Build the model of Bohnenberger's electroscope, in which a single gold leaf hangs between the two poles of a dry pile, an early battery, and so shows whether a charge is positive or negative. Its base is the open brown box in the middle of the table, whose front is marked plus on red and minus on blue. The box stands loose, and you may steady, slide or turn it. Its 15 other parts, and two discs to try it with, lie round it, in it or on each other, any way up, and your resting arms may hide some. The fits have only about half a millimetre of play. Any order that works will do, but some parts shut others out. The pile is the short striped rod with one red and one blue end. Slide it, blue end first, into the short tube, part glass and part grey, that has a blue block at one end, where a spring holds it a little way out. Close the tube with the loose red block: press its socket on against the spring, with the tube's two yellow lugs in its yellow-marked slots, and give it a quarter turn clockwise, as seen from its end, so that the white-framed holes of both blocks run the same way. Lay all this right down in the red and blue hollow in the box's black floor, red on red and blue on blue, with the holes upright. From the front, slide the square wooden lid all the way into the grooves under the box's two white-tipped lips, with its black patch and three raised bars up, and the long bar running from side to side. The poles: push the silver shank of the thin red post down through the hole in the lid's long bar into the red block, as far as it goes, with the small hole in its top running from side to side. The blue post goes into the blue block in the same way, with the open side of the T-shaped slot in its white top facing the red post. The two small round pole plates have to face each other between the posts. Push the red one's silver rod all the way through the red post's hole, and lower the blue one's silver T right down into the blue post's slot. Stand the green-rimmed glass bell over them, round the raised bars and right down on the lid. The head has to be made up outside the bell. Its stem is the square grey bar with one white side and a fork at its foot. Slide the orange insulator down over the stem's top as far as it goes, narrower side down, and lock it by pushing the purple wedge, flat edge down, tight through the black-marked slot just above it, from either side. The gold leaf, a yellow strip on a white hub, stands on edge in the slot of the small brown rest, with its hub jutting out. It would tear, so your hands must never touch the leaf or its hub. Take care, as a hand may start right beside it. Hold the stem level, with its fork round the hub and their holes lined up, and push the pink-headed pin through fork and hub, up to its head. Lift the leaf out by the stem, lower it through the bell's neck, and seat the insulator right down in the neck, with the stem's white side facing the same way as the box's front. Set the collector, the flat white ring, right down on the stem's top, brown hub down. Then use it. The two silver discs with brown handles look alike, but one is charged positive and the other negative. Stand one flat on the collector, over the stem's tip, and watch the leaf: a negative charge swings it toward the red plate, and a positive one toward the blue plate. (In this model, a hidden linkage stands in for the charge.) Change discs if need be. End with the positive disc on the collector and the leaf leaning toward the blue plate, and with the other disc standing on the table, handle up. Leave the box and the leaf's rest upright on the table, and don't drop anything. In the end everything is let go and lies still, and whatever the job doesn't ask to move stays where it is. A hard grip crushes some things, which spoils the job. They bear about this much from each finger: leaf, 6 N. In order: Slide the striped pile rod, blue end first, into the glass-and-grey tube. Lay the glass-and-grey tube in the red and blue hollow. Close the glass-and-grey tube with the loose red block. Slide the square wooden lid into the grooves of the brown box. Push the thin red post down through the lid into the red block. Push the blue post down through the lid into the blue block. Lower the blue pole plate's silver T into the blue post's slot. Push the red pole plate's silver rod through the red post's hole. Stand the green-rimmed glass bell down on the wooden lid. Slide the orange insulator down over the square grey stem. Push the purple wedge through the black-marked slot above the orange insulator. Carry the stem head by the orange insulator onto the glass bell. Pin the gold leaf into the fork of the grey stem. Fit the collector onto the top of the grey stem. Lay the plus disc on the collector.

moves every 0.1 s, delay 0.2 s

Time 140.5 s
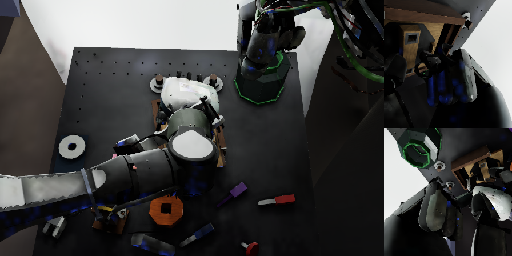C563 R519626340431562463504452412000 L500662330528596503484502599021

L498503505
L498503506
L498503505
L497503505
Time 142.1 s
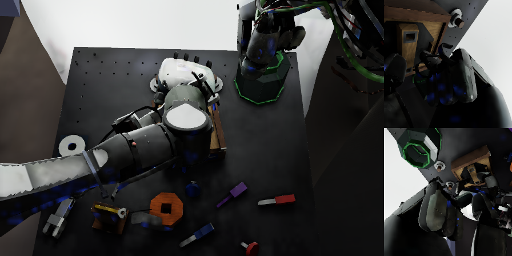C563 R519626340431562463504452412000 L499662339528596502484502599022

L500500500
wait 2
R502503498501497501530
R504505496502495503530
R507511491505491507526
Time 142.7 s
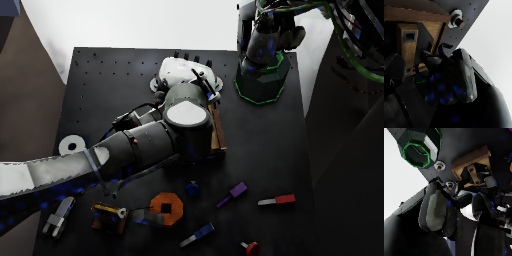C563 R519626340431562462505452412002 L499662339528596501484503599022

R512516487507488509515
R517521482509488510510
R520523480510490511507
R521526477511492511505 L500498499
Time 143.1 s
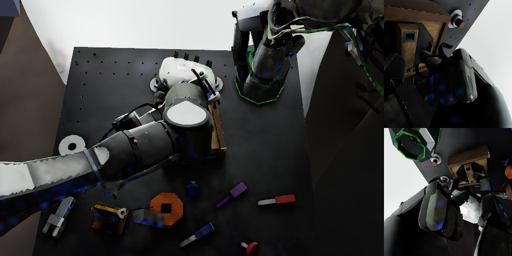C563 R520629336432559457523461411022 L499662339528596501484503599022

R522527476512495510500 L500495498
R519521481508498507500 L501495498
R519520480507502504500 L501490498
R519522479509504502500 L501486497
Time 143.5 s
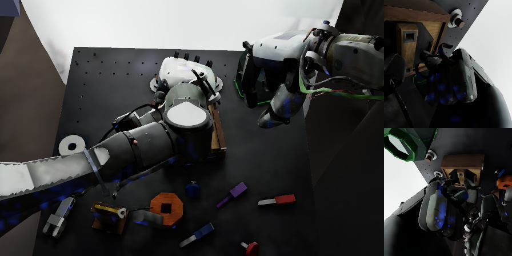C563 R526639328430557457538480410024 L499662339528596502484503599022

R519524476509503501500 L501483498
R520525475508505499500 L499483498498500499500
R519525475507509498500 L497483498497499499500
R519525474506508496500 L496483499497499498500
